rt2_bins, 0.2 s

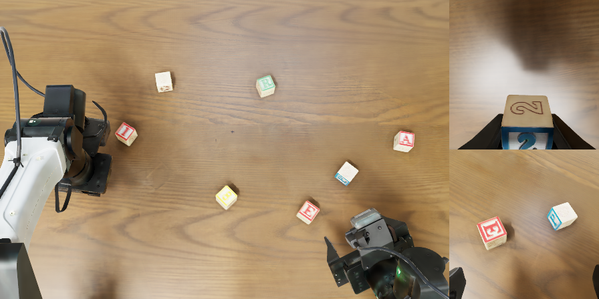R 181 -201 101, 77 25 -59, 42 -89 17, 89. L 271 258 76, 4 2 -100, -13 -99 -3, 30. Camera 37 20 914, 34 0 -94, 0 -100 0

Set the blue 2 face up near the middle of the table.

0 128 128 128 128 128 128 0 135 106 132 128 129 130 199
